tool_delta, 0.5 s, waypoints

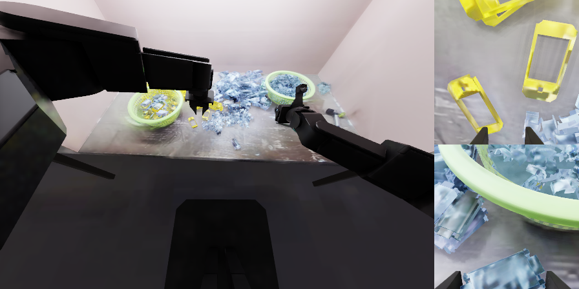R 290 394 401, 0 53 85, 100 0 0, 52. L -77 385 377, -16 99 -1, 99 16 0, 24. Base. Camera 441, 0 87 49, 100 0 0

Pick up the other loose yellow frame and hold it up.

R500500500500500500478 L536510488488503507513 B500500500
